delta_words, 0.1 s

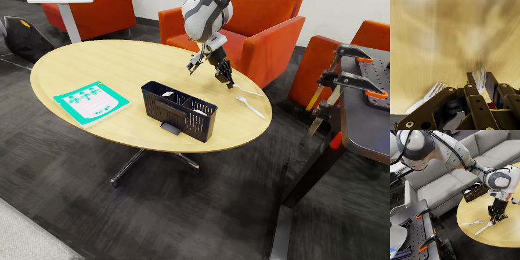R 168 427 719, 54 82 -18, 38 -4 93, 20. Camera 453, 2 70 71, 100 -3 0

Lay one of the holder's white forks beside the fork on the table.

R left 7 down 6 near 6 tipnear 2 ccw 1 tipleft 1 open 12
